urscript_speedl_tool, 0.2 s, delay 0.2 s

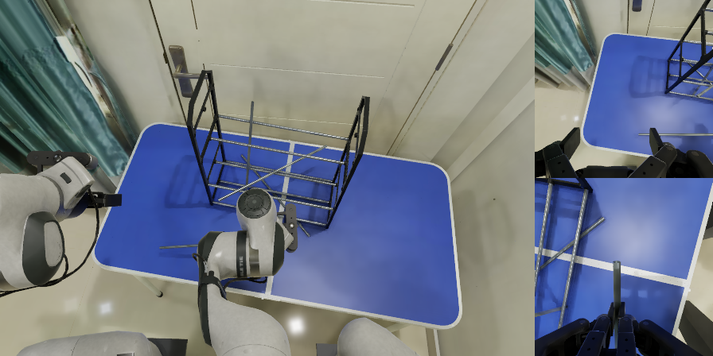R 7 992 340, 6 99 11, 1 11 -99, 8. L -383 754 360, 3 89 45, 100 -1 -4, 89. Camera 1130, 2 87 49, 100 -2 0

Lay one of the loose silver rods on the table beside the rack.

speedl(in_tool([-0.035, 0.076, 0.113, -0.11, -0.28, 0.23]), a=5) # right
rq_move(255) # right
speedl(in_tool([0.000, 0.000, 0.000, 0.00, 0.00, 0.00]), a=5) # left
rq_move(0) # left
